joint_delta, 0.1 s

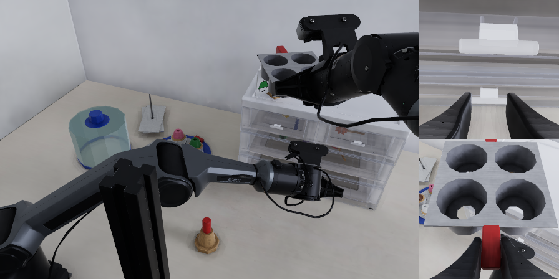R joints 22 76 -75 1 43 -1, 337 -100 352, 67 39 -63, 50 -86 0, 15. L joints -60 153 -127 49 52 -82, 442 -125 41, 71 2 -70, 3 -100 0, 28. Camera -199 -140 657, 72 30 -62, 38 -93 0

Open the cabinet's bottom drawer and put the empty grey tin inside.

R500500500500500500485 L472460581513496445490
